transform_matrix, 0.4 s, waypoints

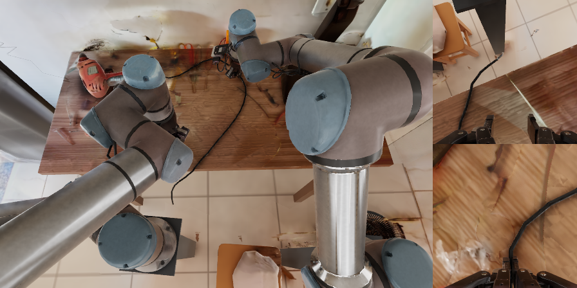R 655 77 21, 22 -1 -98, -77 62 -18, 5. L 304 274 123, -1 0 -100, 30 95 0, 45. Camera -7 92 814, 40 5 -91, 9 -100 -2
right matrix: -0.604 -0.766 0.220 0.655 -0.786 0.618 -0.008 0.077 -0.130 -0.178 -0.975 0.021; gripper: 0.005
left matrix: -0.955 0.298 -0.006 0.304 0.298 0.955 0.001 0.274 0.006 -0.001 -1.000 0.123; gripper: 0.045

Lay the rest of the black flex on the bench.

right matrix: -0.604 -0.766 0.221 0.655 -0.786 0.618 -0.008 0.077 -0.131 -0.178 -0.975 0.021; gripper: 0.000
left matrix: -0.843 0.538 -0.004 0.270 0.538 0.843 0.001 0.191 0.004 -0.001 -1.000 0.079
